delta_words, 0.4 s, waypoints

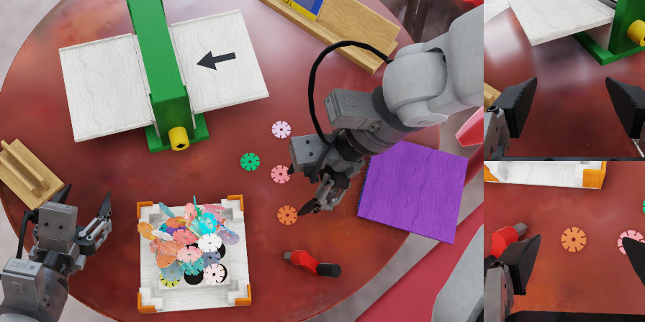R 87 889 339, -47 87 -15, -16 8 98, 74. L -244 876 334, 14 42 90, 98 4 -18, 65. Camera 971, 0 91 41, 100 0 0

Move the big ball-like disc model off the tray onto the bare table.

R left 87 down 7 near 41 tipnear 1 ccw 17 tipleft 16 close 1 L right 22 down 11 near 96 tipnear 7 cw 24 tipleft 3 open 9
